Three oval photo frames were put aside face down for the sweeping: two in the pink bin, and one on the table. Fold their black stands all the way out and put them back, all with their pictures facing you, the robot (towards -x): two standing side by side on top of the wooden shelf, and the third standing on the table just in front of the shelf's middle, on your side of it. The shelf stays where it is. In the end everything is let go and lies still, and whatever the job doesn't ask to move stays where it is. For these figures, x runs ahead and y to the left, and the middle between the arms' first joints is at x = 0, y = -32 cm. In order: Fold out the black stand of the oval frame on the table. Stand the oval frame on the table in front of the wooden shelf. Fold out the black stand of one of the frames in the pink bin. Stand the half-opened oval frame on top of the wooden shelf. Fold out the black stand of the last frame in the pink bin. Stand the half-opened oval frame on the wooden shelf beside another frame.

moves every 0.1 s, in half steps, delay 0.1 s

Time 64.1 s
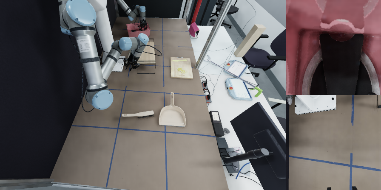C556 R466687442458591502590543496036 L500750707500600500403500476050

L498500500500500500460
L498500500500500500460
L498500502
L498498502500500500460
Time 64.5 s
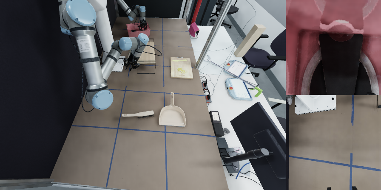C556 R466687442458591502590543496036 L500750707500600499403500476041

L498498502500500500460
L498498502500500500460
hold
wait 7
L502500500500500500514
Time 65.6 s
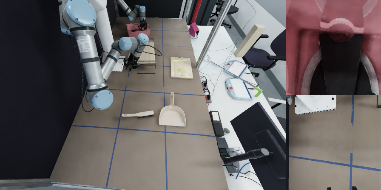C556 R466687442458591502590543496036 L500749707500600499403500476041

hold
hold
hold
hold
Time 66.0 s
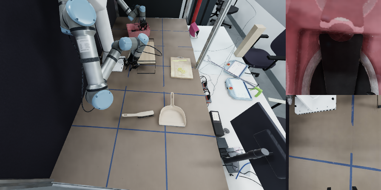C556 R466687442458591502590543496036 L500749707500600499403500476050

L500502500500500500490
L500502500500500500490
L500502500500500500490
hold
